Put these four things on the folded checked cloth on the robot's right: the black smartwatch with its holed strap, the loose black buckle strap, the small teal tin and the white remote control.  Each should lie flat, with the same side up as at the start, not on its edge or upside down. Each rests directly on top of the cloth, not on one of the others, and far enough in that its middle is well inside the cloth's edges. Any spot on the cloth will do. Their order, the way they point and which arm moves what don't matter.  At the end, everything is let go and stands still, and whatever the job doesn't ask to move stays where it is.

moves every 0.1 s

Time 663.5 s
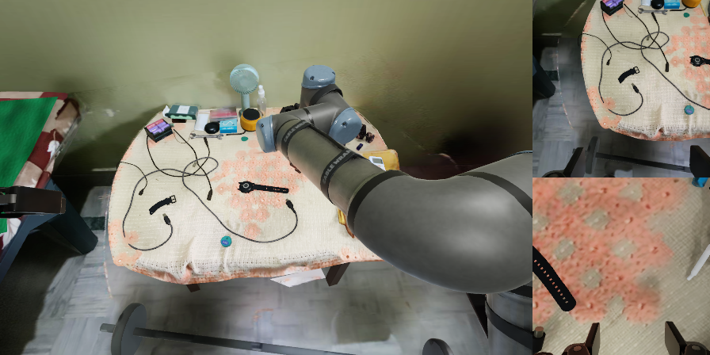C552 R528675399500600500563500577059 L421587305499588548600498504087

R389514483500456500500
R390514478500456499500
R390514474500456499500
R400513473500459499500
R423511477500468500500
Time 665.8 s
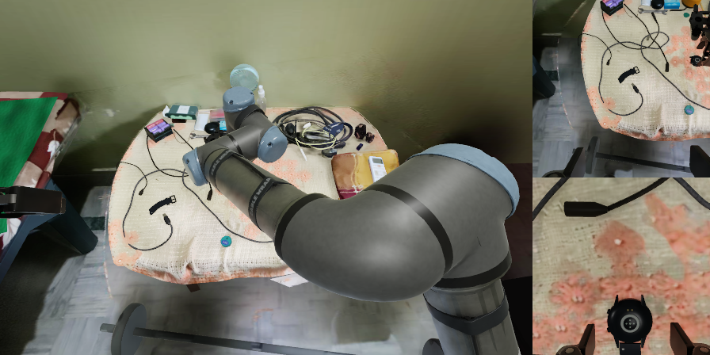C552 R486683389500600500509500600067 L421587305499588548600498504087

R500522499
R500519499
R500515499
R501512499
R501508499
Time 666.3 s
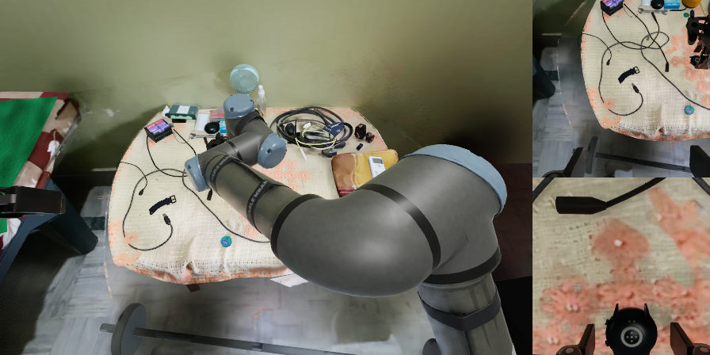C552 R485688389500600500508500600067 L421587305499588548600498504087

R501506499
R501504499
R501503499
R501502499
R501502499
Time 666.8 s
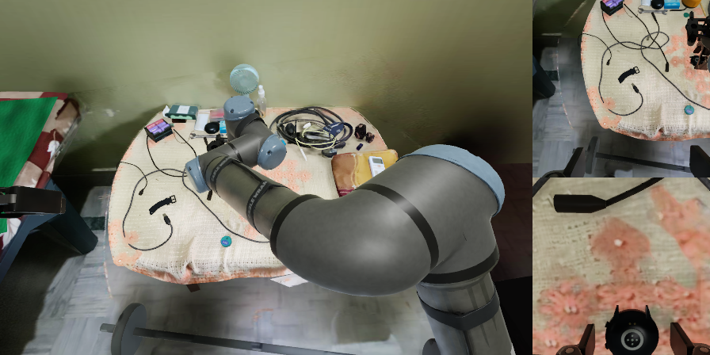C552 R485689389500600500508500600067 L421587305499588548600498504087

R501501499500499500460
R501501499500499500460
R500500500500499500460
hold
R500499500500500500460
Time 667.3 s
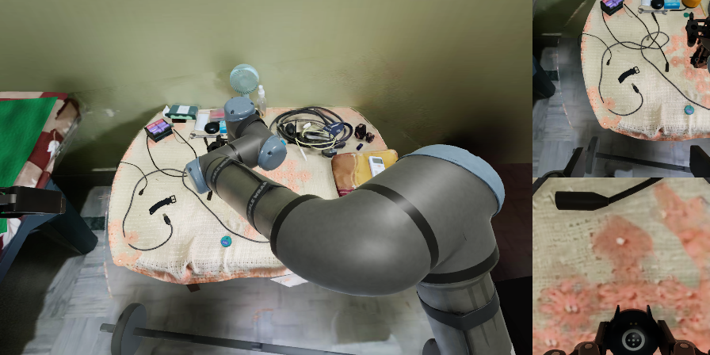C552 R486689389500600500508500600046 L421587305499588548600498504087

R500499500500500500460
R500499500500500500460
R500499500500500500460
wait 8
R499493501
R499487501
R499482501
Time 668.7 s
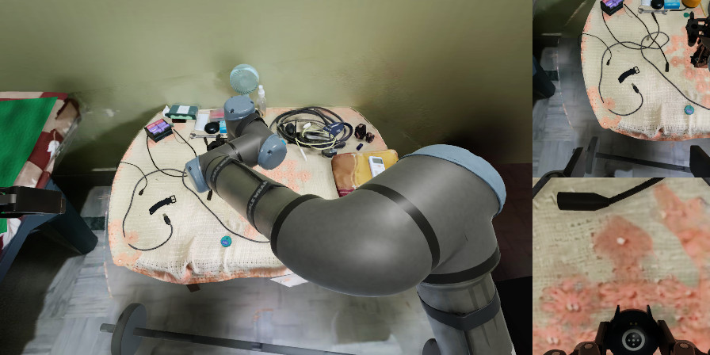C552 R486688389500600499507501600046 L421587305499588548600498504087

R500478501
R500476500
R500476500
R500475500
R500481500
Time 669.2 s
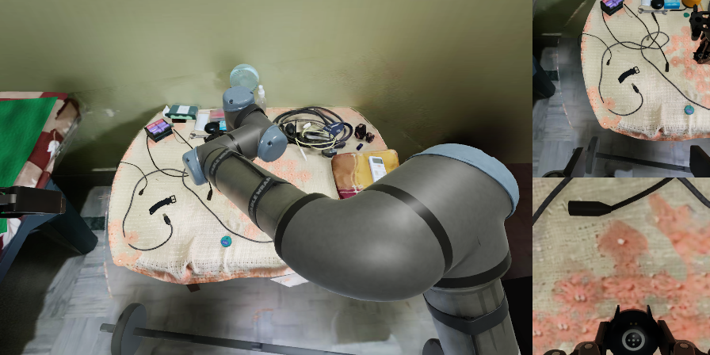C552 R486681389500600499507501600046 L421587305499588548600498504087

R500487500
R500492500
R500496500
hold
hold
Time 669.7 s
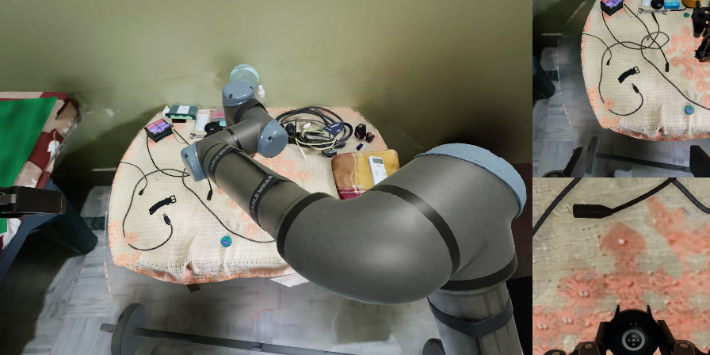C552 R486678389500600499507501600046 L421587305499588548600498504087

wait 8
R504501501500502499490
R514501506500508499490
R531499513500516499490
R551497521500527500490
R571495529500537500490
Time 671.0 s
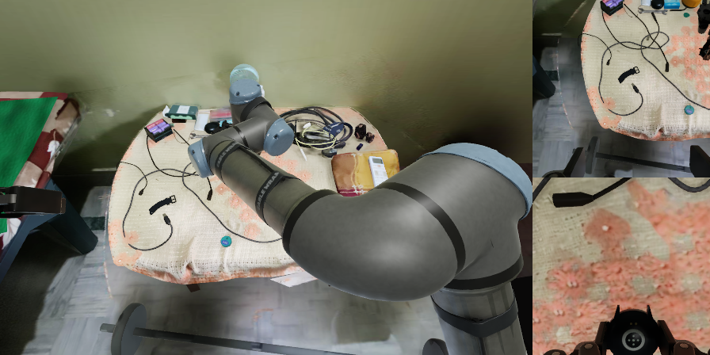C552 R492678392500600500519500598046 L421587305499588548600498504087

R590493534500546500490
R606491536500554500490
R619489536500559500490
R628488533500563500490
R600490524500549500490
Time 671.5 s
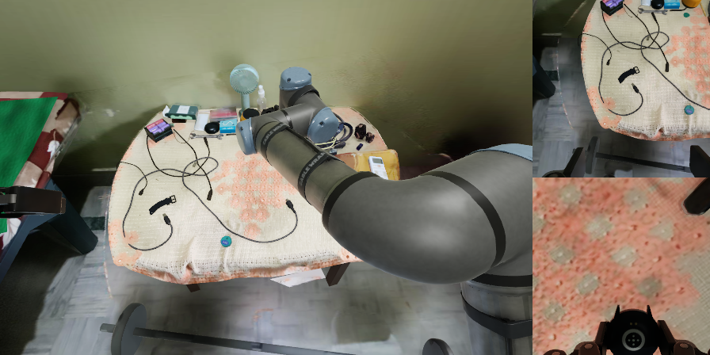C552 R523677402500600499568500574046 L421587305499588548600498504087

R602489520500550500490
R603489515501550500490
R608488512501553500490
R609488509501553500490
R601489506500549500490
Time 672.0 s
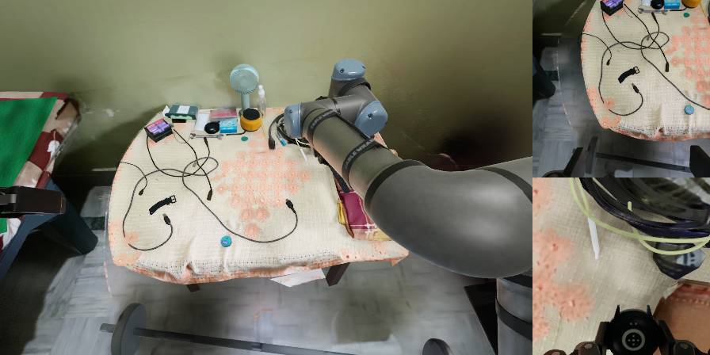C552 R555675407500600500596500529046 L421587305499588548600498504087

R586490503500541500490
R564491501500530500490
R542493500500520500490
R524495500500511500490
R512496500501506500490
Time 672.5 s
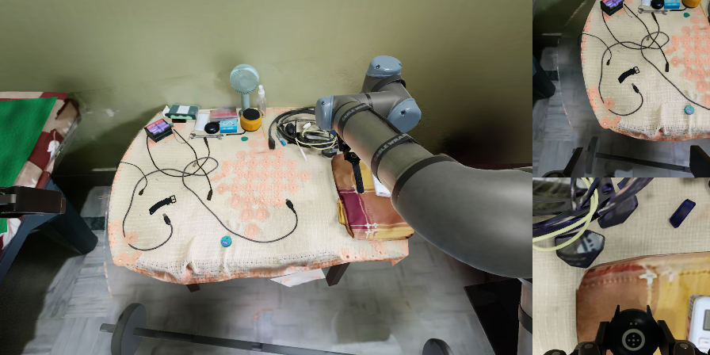C552 R573673407500600499600500499046 L421587305499588548600498504087

R506496500
R502496500
R501497500
R501497500
R500498500
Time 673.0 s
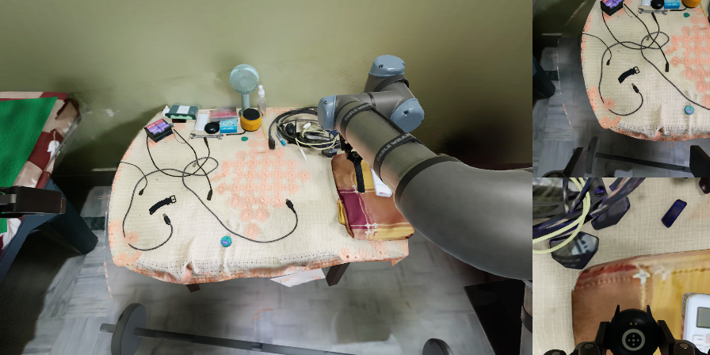C552 R574672407500600500600500497046 L421587305499588548600498504087

hold
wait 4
R500507500
R500513500
R500519500
R500521500
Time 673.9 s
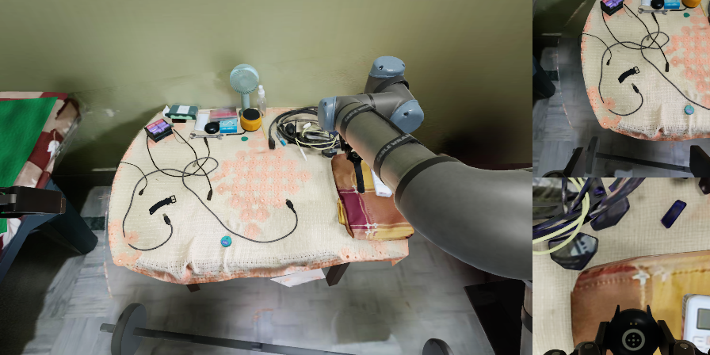C552 R574674407500600501600500497046 L421587305499588548600498504087

R500521500
R500519500
R500516500
R500513500
R500510499499500500515
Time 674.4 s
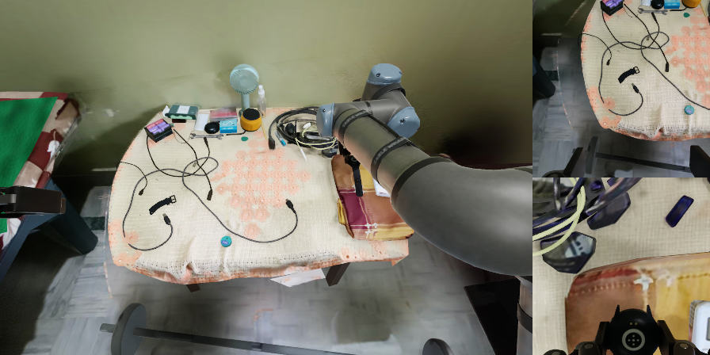C552 R574678407500600501600500497046 L421587305499588548600498504087

R500508499499500500515
R500506499499500500515
R500505499499500500515
R500498499499500500514
R500491500
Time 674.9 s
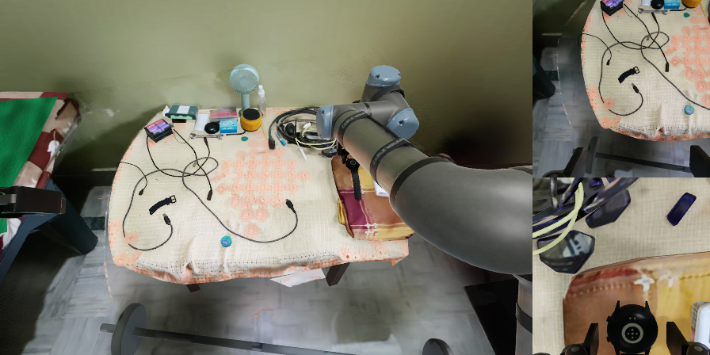C552 R574679407500600500600500497061 L421587305499588548600498504087

R500484500
R500479501
R500475501
R500472501
R500472501
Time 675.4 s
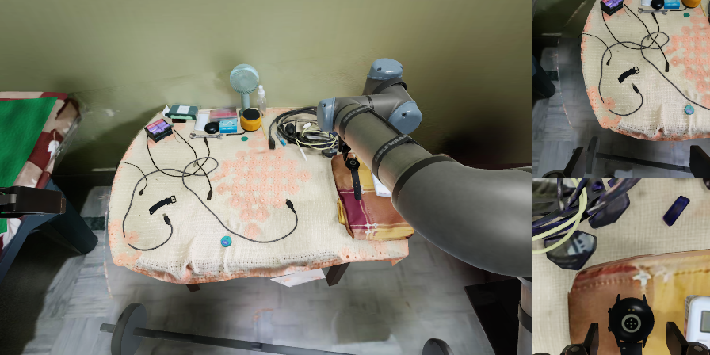C552 R574674407500600499600500497061 L421587305499588548600498504087

R500477501
R500483501
R500489501
R500493500
R500495500
